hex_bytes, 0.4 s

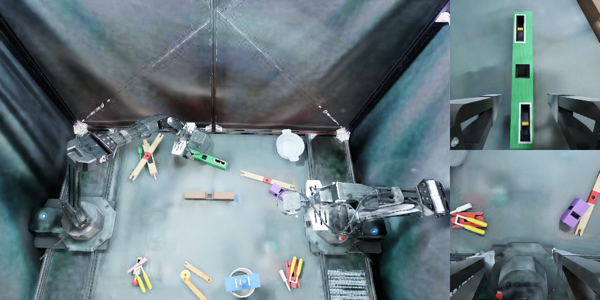R 294 978 251, -14 99 0, -2 -1 100, 61. L -88 1169 553, 46 87 -18, -36 -1 -93, 53. Camera 1228, 3 90 43, 100 -3 0

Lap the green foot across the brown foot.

8008008008008008000267F17F685C80080080026B
